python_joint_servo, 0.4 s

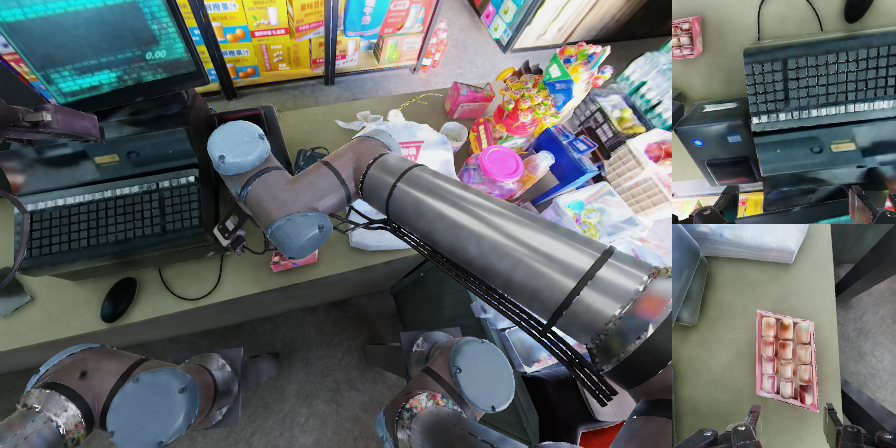R joints 124 -88 113 -115 -90 -60, 315 91 167, 0 0 -100, -100 -8 0, 53. L joints 72 -127 112 -103 -81 -15, 376 343 438, 51 0 -86, 0 100 1, 87. Camera 74 1 766, 39 -8 -92, -9 -99 5
right.servo_j([2.167, -1.534, 1.977, -2.004, -1.577, -1.049])
right.gripper.move(0.053)
left.servo_j([1.254, -2.210, 1.948, -1.805, -1.406, -0.259])
left.gripper.move(0.087)

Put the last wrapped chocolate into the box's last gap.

finish()
